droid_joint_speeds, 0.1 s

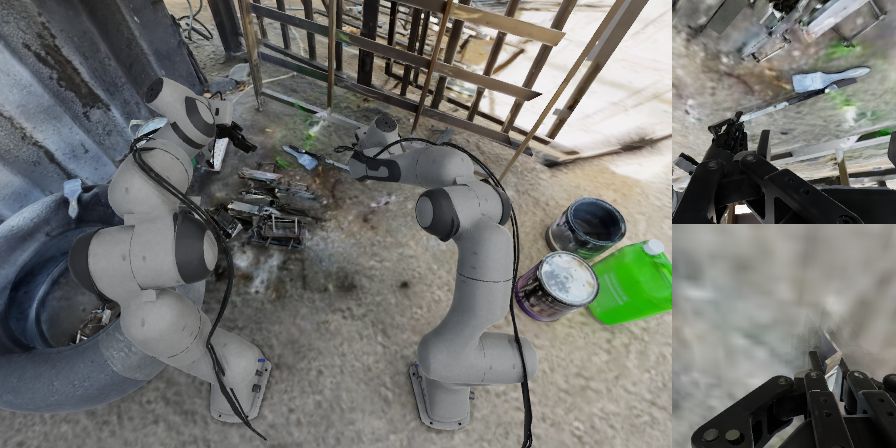R joints 0 51 20 -87 -12 148 -49, 713 -60 23, 14 20 -97, -93 37 -5, 13. L joints -19 4 26 -116 -37 129 79, 633 300 310, 31 -39 -87, 78 62 0, 88. Camera -115 -15 1190, 46 3 -89, 3 -100 -2

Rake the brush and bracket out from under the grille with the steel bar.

[-0.07, -0.53, -0.21, -0.78, 0.23, 0.36, 0.69, 1.00, 0.00, 0.00, 0.00, 0.00, 0.00, 0.00, 0.00, 0.00]
